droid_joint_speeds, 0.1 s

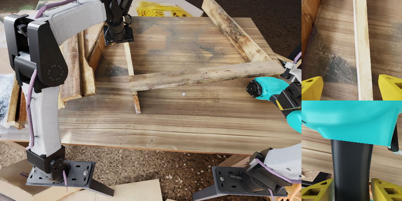R joints -36 82 70 -78 -6 -45, 199 -434 153, 6 10 -99, 16 -98 -9, 41. L joints -22 123 116 -52 -20 -29, 515 162 180, 58 14 -80, 22 -97 -1, 64. Camera -91 -9 565, 59 4 -81, 4 -100 -2

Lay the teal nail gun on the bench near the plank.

[0.38, -0.17, -0.10, -0.04, -0.05, -0.14, 1.00, 0.00, 0.00, 0.00, 0.00, 0.00, 0.00, 0.32]
